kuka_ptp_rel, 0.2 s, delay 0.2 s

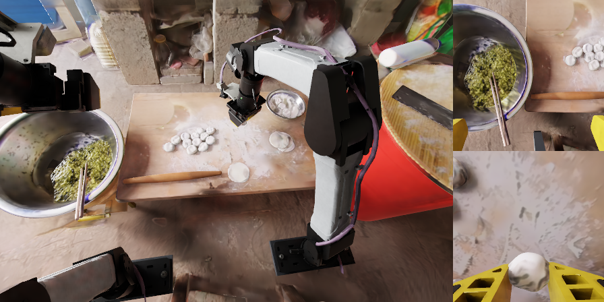R joints 18 123 100 -66 0 -17, 399 -106 75, 2 0 -100, 56 -83 1, 26. L joints 12 77 97 -84 6 11, 273 272 314, 44 -1 -90, 1 -100 1, 94. Camera -10 39 601, 49 -13 -86, -13 -99 7

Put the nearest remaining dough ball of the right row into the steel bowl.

R: PTP_REL {A1 -2.68, A2 0.84, A3 1.78, A4 -0.10, A5 0.16, A6 -1.40}
R: GRIP(24.8)
L: GRIP(94.4)
